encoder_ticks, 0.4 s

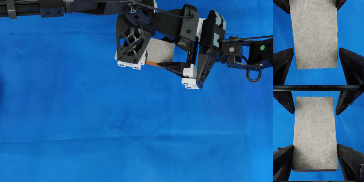R joints -12 6 53 -2 -37 0, 87 -42 101, 17 91 -38, 98 -18 2, 55. L joints 13 21 -6 -2 70 25, 96 14 122, -2 -10 -99, -98 21 0, 62. Camera -168 22 776, 23 0 -97, 1 -100 1
1912,2119,2649,2026,1626,2048,55,2194,2283,1985,2021,2846,2338,62

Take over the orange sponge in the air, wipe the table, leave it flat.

1912,2121,2642,2022,1664,2050,43,2195,2246,1980,2021,2889,2336,63
